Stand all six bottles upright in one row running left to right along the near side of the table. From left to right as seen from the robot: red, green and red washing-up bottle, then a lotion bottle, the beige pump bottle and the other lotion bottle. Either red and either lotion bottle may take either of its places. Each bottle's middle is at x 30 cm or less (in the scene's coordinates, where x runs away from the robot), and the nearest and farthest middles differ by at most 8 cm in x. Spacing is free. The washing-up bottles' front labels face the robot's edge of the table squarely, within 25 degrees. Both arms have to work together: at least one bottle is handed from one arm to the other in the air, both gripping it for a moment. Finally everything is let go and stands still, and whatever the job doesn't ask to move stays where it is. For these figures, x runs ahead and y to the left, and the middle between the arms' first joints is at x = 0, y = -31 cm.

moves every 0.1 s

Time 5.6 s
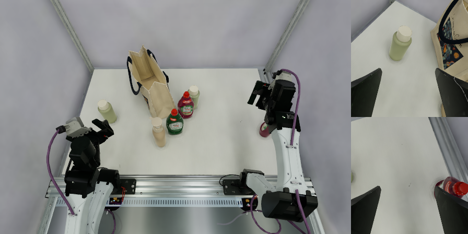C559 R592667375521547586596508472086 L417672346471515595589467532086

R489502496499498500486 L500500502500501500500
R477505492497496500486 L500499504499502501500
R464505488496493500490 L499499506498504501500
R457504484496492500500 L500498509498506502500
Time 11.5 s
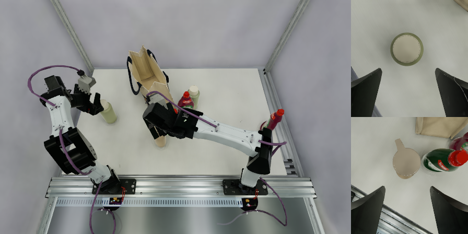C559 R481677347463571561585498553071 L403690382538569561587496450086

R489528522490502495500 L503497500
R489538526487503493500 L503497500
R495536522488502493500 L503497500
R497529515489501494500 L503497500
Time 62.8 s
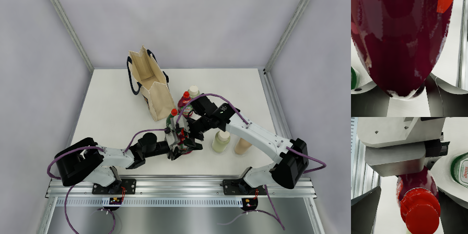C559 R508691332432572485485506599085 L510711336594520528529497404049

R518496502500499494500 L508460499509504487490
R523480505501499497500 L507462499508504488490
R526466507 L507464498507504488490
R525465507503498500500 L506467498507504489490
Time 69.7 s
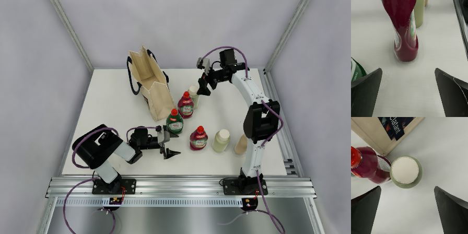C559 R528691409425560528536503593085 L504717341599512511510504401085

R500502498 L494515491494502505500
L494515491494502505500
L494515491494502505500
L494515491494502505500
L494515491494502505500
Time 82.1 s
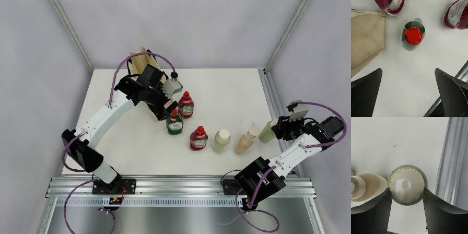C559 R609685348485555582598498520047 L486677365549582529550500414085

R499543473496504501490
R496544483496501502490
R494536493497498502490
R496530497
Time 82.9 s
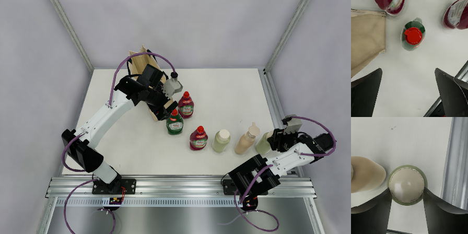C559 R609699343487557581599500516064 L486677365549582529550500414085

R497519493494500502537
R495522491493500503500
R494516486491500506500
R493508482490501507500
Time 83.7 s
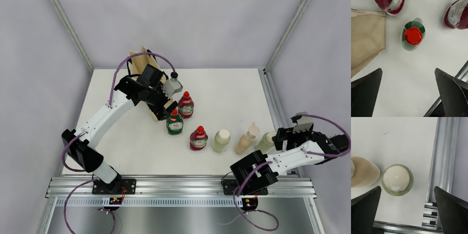C559 R614687339491555583599494515085 L486677365549582529550500414085

R480505478491497512500
R480512484491497512500
R482516488492497511500
R485517490491498511500
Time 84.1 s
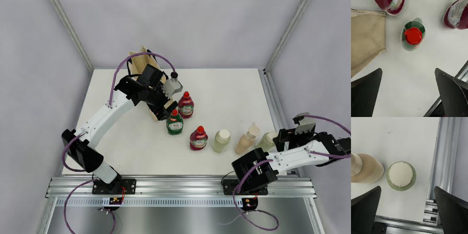C559 R612685337489555583599495516085 L486677365549582529550500414085

R487517490491499510500
R488517490491499510500
R488517490491500510500
R488517490491500510500
R488517490491500510500
R489517489491500510500
R489517489491500510500
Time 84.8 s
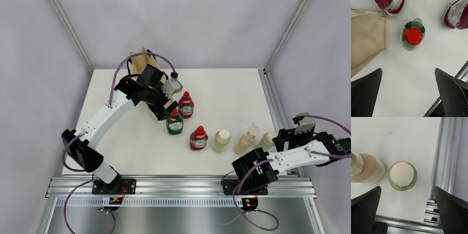C559 R612685337488555583599497517085 L486677365549582529550500414085

R489516490492500509500
R490515491492500507500
R491515491492500507500
R491515491492500507500
R491515490492500507500
R491515491492500507500
R491515491492500507500
R491515491492500507500
R491515490492500507500
R491515490492500507500
R491515491492500507500
R491515491492500507500 L507509502500500501500
R491515491492500507500 L513518505499501502500
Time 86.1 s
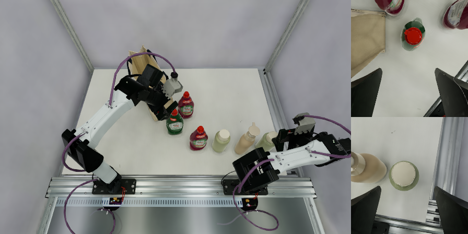C559 R611686337487555583599498517085 L487678365549583528550500414085

R491515490492500507500 L519532507498501505500
R491515491492500507500 L521542508497501507500
R491515491492500507500 L516540507497500507500
R491515491492500507500 L513542508497499508500
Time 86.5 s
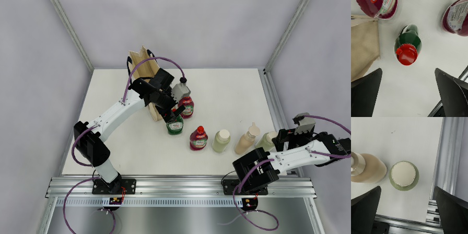C559 R611686337487555582599498517085 L493688366546586523547498412085

R492515490492500507500 L513541511498498508500
R492515490492500507500 L510533509499498507500
R491515491492500507500 L510530509499498507500
R491515491492500507500 L508524509500498506500
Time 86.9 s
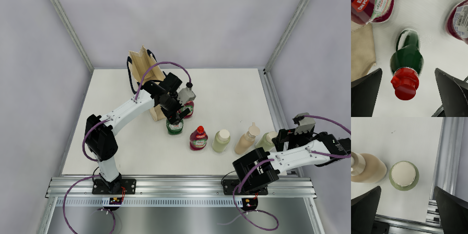C559 R611686337487555582599498517085 L497697368540589519547498412085

R491515491492500507500 L506518509502498505500
R492515490492500507500 L506513509502498504500
R491515491492500507500 L504506508503498502460
R491515491492500507500 L503501507503498501460
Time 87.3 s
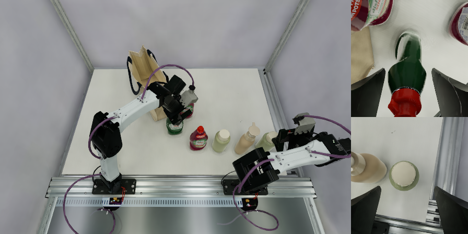C559 R611686337487555582599498517085 L499702369537591518547498412063

R491515491492500507500 L501500506503498501460
R492515490492500507500 L501500505503498501460
R492515490492500507500 L501500505503498501460
R491515491492500507500 L502501505503498501460
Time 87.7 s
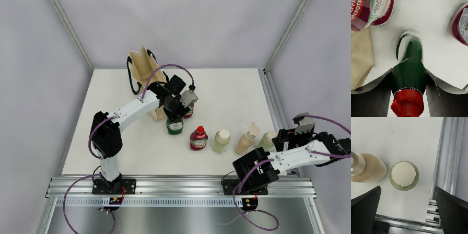C559 R611686337487555582599498517085 L499702369537591518547498412048

R491515491492500507500 L502501505503498501460
R491515491492500507500 L502501505503498501460
R492515491492500507500 L502502505503499501490
R491515491492500507500 L502502505503499501490
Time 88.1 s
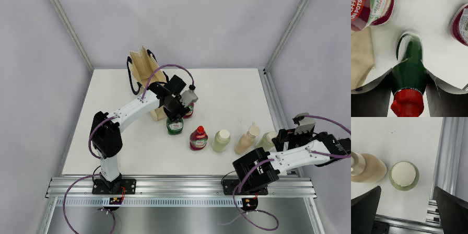C559 R611686337487555582599498517085 L499702369537591519548499412048

R491515491492500507500 L503487506505499498490
R492515491492500507500 L505472508506499496490
R492515490492500507500 L501454501506500496490
R492515490492500507500 L498437494507501496490
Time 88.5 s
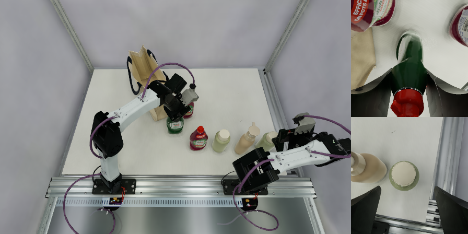C559 R611686337487555582599498517085 L499698370537591519548499412048

R492515491492500507500 L494444477507504495490
R491515491492500507500 L490460465506506496490
R491515491492500507500 L487475458505507497490
R492515491492500507500 L486481463504506497490
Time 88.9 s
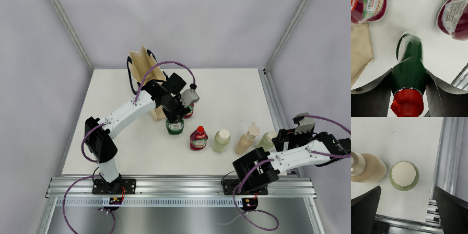C559 R611686337487555582599498517085 L498691361539590519543500410048

R492515491492500507500 L489484473504504497490
R491515491492500507500 L492485481505503496490
R492515491492500507500 L494485484505503496490
R492515491492500507500 L495484486505502495490
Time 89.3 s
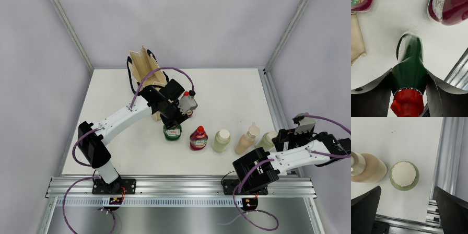C559 R611686337487555582599498517085 L496691354538591516540500408048

R492515490492500507500 L497483488506502495490
R492515490492500507500 L496483492506501495490
R492515491492500507500 L495486495505500496490
R491515491492500507500 L493488497503499498490
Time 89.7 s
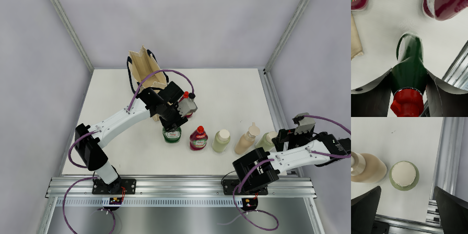C559 R611686337487555582599498517085 L495691352539591516538500408048

R491515491492500507500 L492491498502499499490
R492515491492500507500 L492491498
R492515491492500507500 L493490498
R492515491492500507500 L495490499503499498490
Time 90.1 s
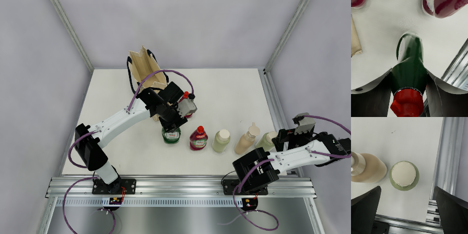C559 R611686337487555582599498517085 L495691351538591515538499408048

R492515491492500507500 L495490499503499498490
R492515491492500507500 L496489500503499498490
R492514491493500506500 L496489500503499498490
R493512492494500505500 L496489500503499498490
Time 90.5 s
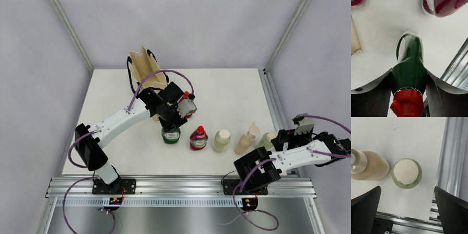C559 R610687336485557581599502517085 L494691351538592515538499408048

R494509494496500503500 L496489500504499497490
R495508496497500502500 L497489500504499497490
R496507497497500502500 L497489501504499497490
R496507497498500502500 L497489500504499497490
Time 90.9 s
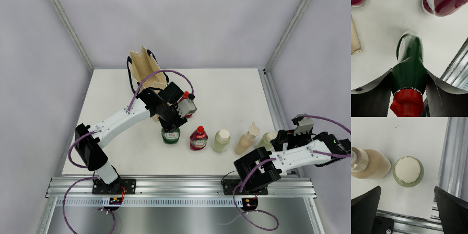C559 R610688335485558580599503517085 L494691351537592515538499408048

R497507497 L497489500504499497490
R497506497 L497489500503499497490
R496506498 L497489500503499497490
R496507498 L497489500503500497490
R496507498 L498489500503500497490
R496507497 L497489500503499497490
R496506497 L497489500503499497490
R497506497 L497489500503500497490
R496506498 L497489500503500497490
R497506498 L497489500503499497490
R497506498 L499489493504503496490
R497506498 L500489485505507495490
R497506498 L500497476504510495490
R497506498 L501504471504513494490
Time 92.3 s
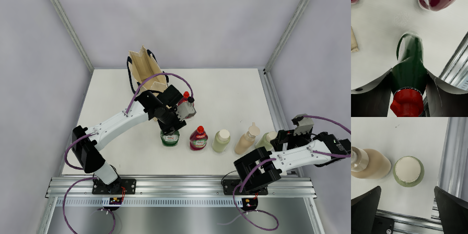C559 R610688335485559580599503517085 L493692347537592513535499406048

R497506498 L503510479504511494490
R497506498 L505513490504508494490
R497505498 L507510500505505493490
R497505498 L509507504505504492490
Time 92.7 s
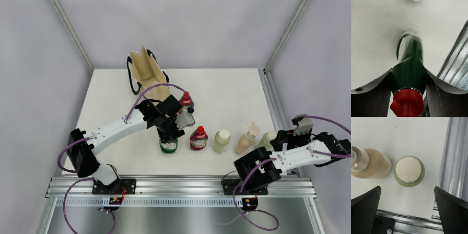C559 R610688335484559580599504517085 L492699342537592510530499405048

R497505498 L504510501503504496490
R497505498 L499514497501503499490
R498504498 L499509496500504499538
R498504498 L499506498501503499538
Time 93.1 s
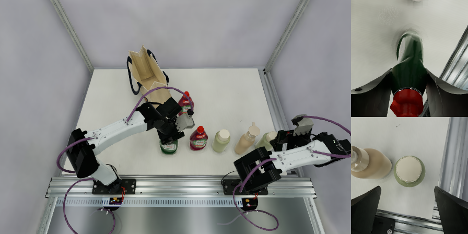C559 R610688335484559579599504517085 L492702342538592511529499404065

R498504498 L499507498500503499536
R498504498 L498508497
R498504498 L491498494499502499500
R498504498 L485487492498502498500
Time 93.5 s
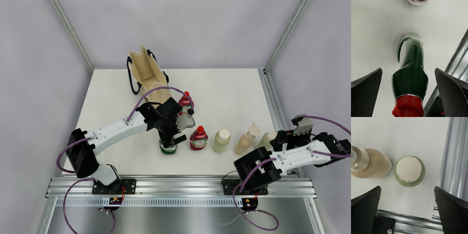C559 R610689335484559579599504517085 L493701342540591512529500404085

R498504498 L481473490500502495500
R498502499 L477463490500502493500
L478457491501502491500
R497493502500498500500 L478456491501502490500
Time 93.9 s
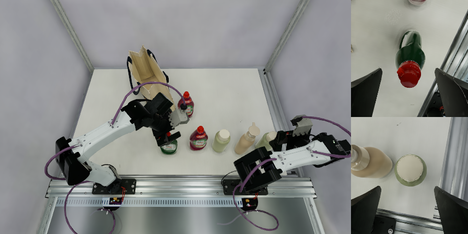C559 R609689335484559579598505517085 L488690341548587515530500405085

R495486504500496499500 L476459489501501491500
R494479506500494498500 L474462487500501492500
R496478506500494497500 L479473488499501495500
R489472511500491497500 L476486492498497497500
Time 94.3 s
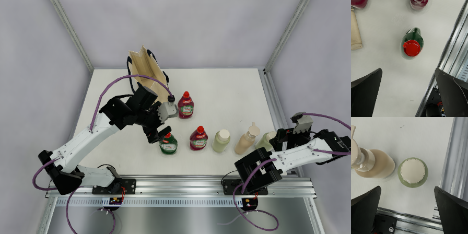C559 R608685336481560578598504520085 L483677340556580519532500405085

R481469515500488498500 L473498495497492498500
R477465518500486498500 L469505498496488499500
R474466522500486498500 L467506500497485499500
R472471524500486497500 L466506502497483499500
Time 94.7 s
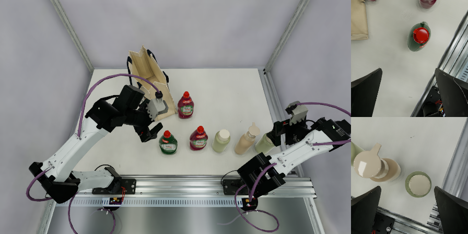C559 R601677341470560574593500537085 L474674341557577528543501410085

R473476524500487497500 L469507503498483499500
R472479525501488497500 L469508504498483499500
R473481527501488497500 L469508504498483499500
R470482530501488497500 L468507506499482499500
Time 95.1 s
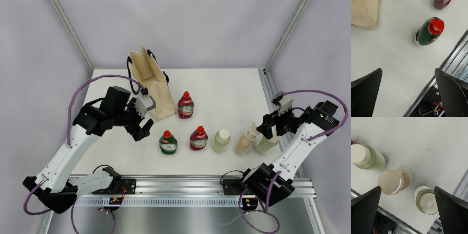C559 R589673347457562565584502554085 L466672343555574539558500418085

R482484525502493497500 L476508505498486500500
R483486527503494496500 L477508504498487500500
R481487529503493496500 L476507505498486499500
R472486534504489496500 L471507506499484498500
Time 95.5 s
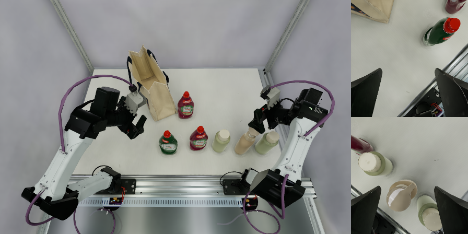C559 R580672353449564557577503564085 L459670345551571548569500427085

R479486530505492497500 L477508503498487498500
R480487531505494497500 L480506503499488498500
R477487533506494497500 L481505505499488497500
R468487537506490497500 L477504508500486496500
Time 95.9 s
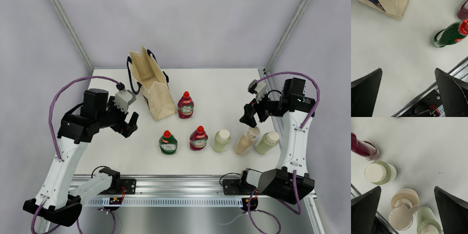C559 R571672358443566550568504573085 L451668347545569557578501438085

R476487533507493497500 L482506507499489496500
R478487534507494498500 L482504506500489496500
R475487536507493498500 L482503507501489496500
R467487539508490498500 L477502510502486496500
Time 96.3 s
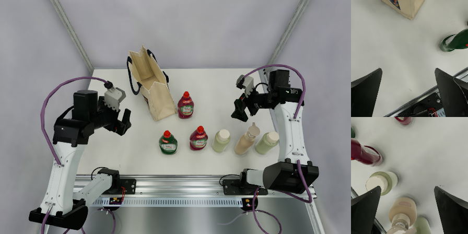C559 R562673365439567542560504580085 L444667348538565565586500450085

R473488534508493499500 L483504509501490497500
R473489534508493499500 L482504509502490497500
R472487535508492499500 L481503509502489497500
R464487540509489499500 L475503511502486497500
